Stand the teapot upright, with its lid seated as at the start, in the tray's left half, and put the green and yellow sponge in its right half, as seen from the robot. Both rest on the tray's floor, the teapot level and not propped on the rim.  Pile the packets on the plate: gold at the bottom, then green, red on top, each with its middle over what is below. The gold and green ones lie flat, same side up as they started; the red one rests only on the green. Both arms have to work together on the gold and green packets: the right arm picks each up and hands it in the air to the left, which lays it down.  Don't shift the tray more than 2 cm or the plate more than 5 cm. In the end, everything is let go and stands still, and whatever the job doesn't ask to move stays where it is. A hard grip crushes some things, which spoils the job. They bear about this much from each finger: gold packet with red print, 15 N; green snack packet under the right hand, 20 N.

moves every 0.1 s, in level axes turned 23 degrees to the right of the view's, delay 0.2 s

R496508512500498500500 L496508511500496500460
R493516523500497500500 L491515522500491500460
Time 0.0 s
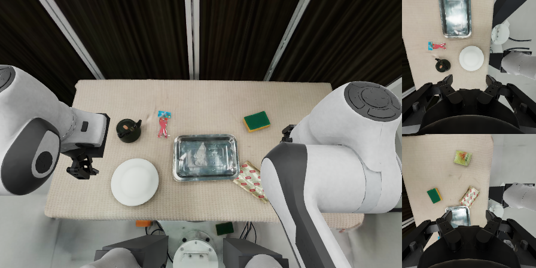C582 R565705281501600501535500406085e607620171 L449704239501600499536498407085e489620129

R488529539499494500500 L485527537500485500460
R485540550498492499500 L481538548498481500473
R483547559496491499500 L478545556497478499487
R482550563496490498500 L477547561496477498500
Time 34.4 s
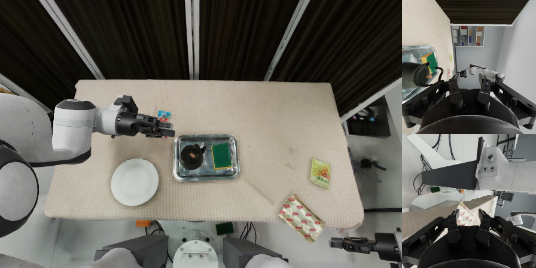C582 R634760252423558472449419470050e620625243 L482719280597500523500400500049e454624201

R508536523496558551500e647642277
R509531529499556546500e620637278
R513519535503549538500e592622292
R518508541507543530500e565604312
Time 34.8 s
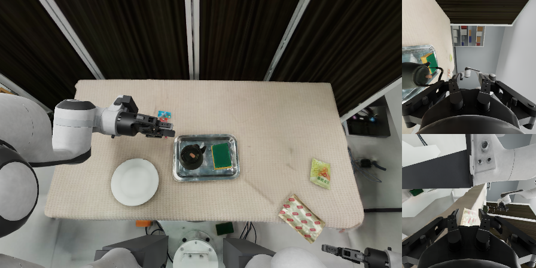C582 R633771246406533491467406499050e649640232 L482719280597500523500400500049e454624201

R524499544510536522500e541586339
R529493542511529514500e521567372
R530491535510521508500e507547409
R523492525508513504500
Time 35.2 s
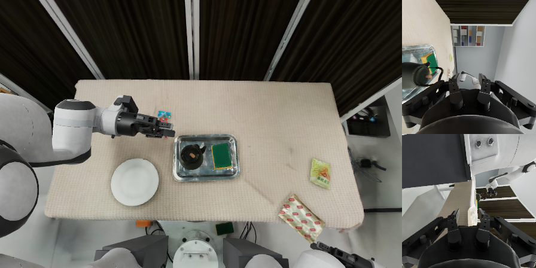C582 R630776248402511515490401508050e667657203 L482719280597500523500400500049e454624201

R512496516505505501500
R503497513
R501496513502498499500
R502496511
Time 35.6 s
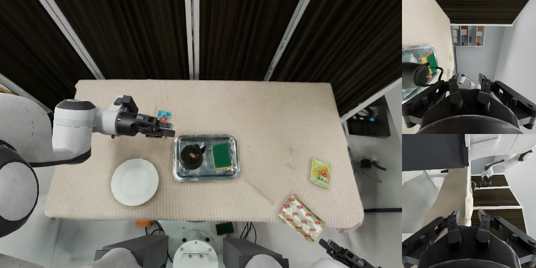C582 R636775252405504532497400503050e668668181 L482719280597500523500400500049e454624201

R504497508
R504498504
R504498500
R502498499
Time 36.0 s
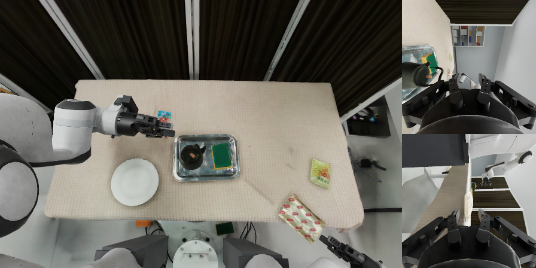C582 R636775256404505528496400502050e669668184 L482719280597500523500400500049e454624201

R501498499
R500497499
R499497500
R499497500
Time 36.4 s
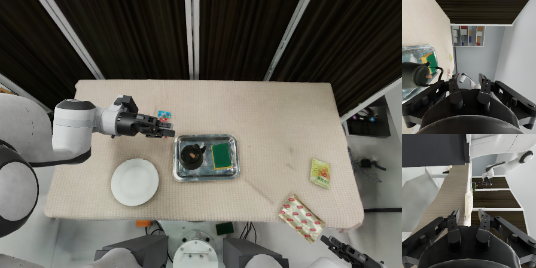C582 R637775255404505529495400502050e669668184 L482719280597500523500400500049e454624201

R498498500
R497498500
R497498500
R497499500
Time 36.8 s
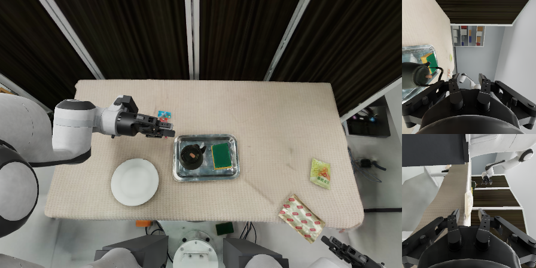C582 R638774255405505531496400502050e669668183 L482719280597500523500400500049e454624201

R498499500
hold
hold
hold
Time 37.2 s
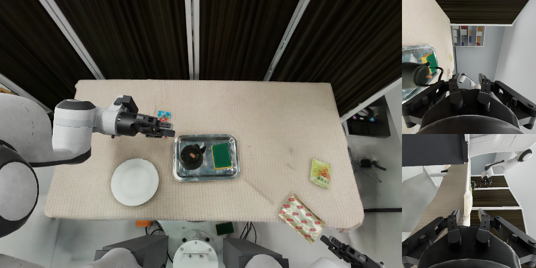C582 R637774256405504531497400502050e669668183 L482719280597500523500400500049e454624201

hold
R491500501501502500500
R481500502501504500500
R473500504501504499500
R469501506500503499500
R472500506
R478500506
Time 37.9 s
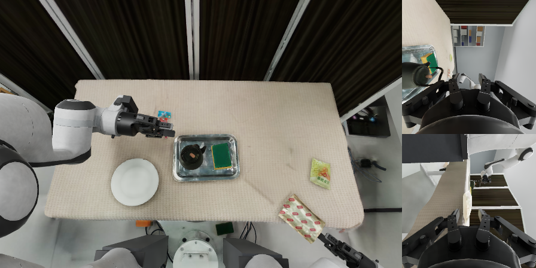C582 R632774257406502533498400501050e669668182 L482719280597500523500400500049e454624201

R483500506
R486499506500501497500
R492499504500501497500e498489506
R496499503500500497500e498490505
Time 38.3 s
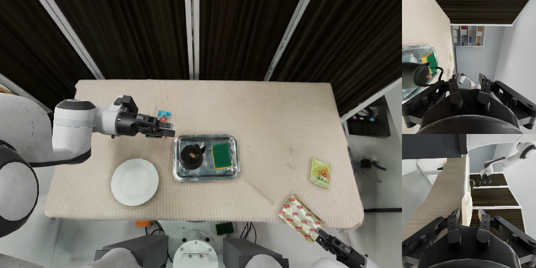C582 R625774258406501534499400501050e669668182 L482719280597500523500400500049e454624201

R499500501500500497500
R501501501499500496500
R501502501499500497467
R500502501499499497467
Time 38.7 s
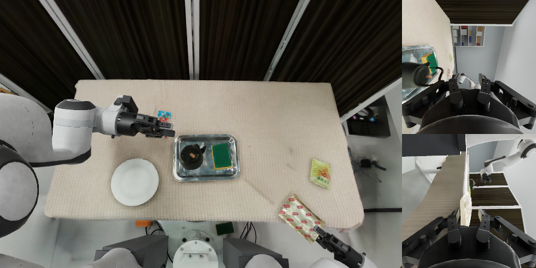C582 R623774259406501534500400501050e668667182 L482719280597500523500400500049e454624201

R500501501500499497470
R500501501500499498485
hold
hold
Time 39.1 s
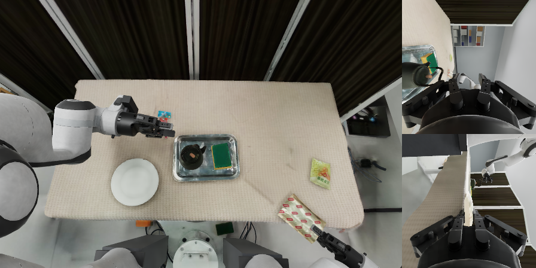C582 R623774259406503534497400501017e668666183 L482719280597500523500400500049e454624201

hold
hold
hold
hold
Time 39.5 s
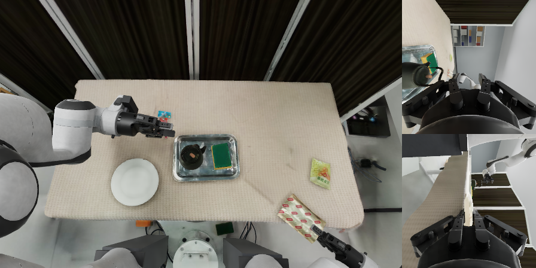C582 R623774259406504534496400502017e668665184 L482719280597500523500400500049e454624201

hold
R498486501
R497472501
R493453501
R491439499
R478436500498496500500e466434511
R465438501497494499500e463433520
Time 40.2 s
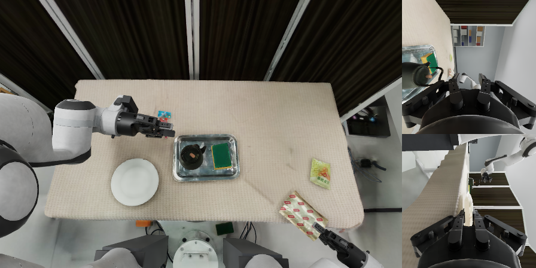C582 R622770261406503535497400500017e667662183 L482719280597500523500400500049e454624201

R447450505497490499500
R433460508497487499500
R426468511498486499500
R424475513498486499500e482470539
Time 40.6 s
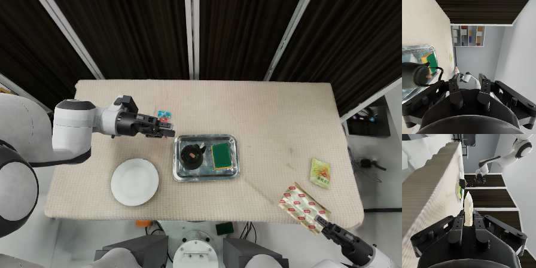C582 R615752264405502532498400500017e659646186 L482719280597500523500400500049e454624201

R424478515499486499500e484475542
R426479515499486498500
R427480516500485498500
R428479516500486498500
